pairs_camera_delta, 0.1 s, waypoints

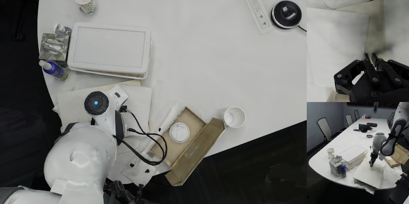R -174 34 960, -4 10 99, -100 -2 -4, 15. Camera 1011, 0 -12 -99

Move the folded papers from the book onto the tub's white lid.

position x=+16 y=+17 z=+0 rotation rx=-1.5 ry=-0.7 rz=-2.4 grip=+1
